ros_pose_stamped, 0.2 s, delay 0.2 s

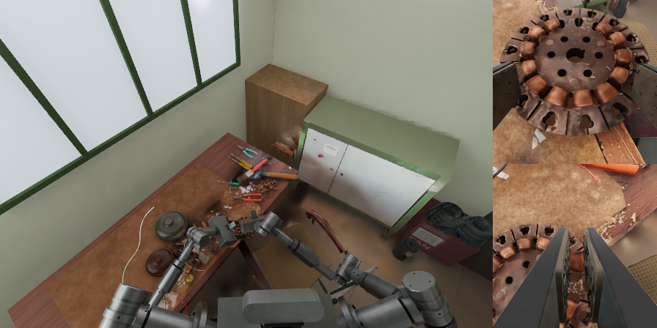R 501 34 68, 62 11 -77, 19 -98 1, 8. L 455 106 39, 34 -67 -66, -89 -45 0, 78. Camera -97 64 1222, 65 -1 -76, -3 -100 -2
right_pose: {position: {x: 0.5012, y: 0.0342, z: 0.0683}, orientation: {x: -0.938, y: -0.090, z: -0.335, w: 0.029}}
right_gripper: {position: 0.0083}
left_pose: {position: {x: 0.4554, y: 0.1057, z: 0.0386}, orientation: {x: 0.776, y: -0.480, z: 0.349, w: 0.215}}
left_gripper: {position: 0.0780}

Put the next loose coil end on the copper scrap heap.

right_pose: {position: {x: 0.6215, y: 0.0034, z: 0.0513}, orientation: {x: -0.936, y: -0.113, z: -0.333, w: 0.019}}
right_gripper: {position: 0.0000}
left_pose: {position: {x: 0.4566, y: 0.1049, z: 0.0410}, orientation: {x: 0.778, y: -0.481, z: 0.344, w: 0.213}}
